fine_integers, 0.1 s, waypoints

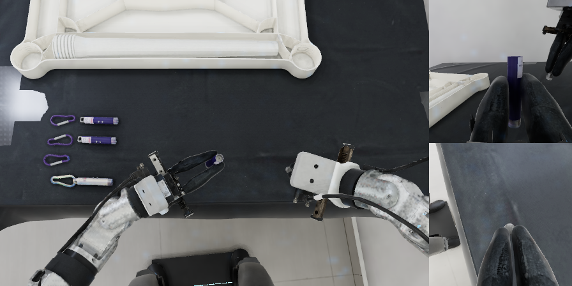R 257 -169 90, 40 51 -76, 90 -36 24, 3. L 277 -33 127, 37 -92 16, -90 -39 -17, 12. Camera 149 -8 719, 26 -5 -96, -11 -99 3
25685,-16877,9041,-22449,-16544,-9948,256,27725,-3314,12741,12922,-10453,17076,1153

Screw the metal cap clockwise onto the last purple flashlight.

25542,-15998,9690,-22402,-16625,-9947,0,27921,-3061,12855,12861,-10902,16856,0
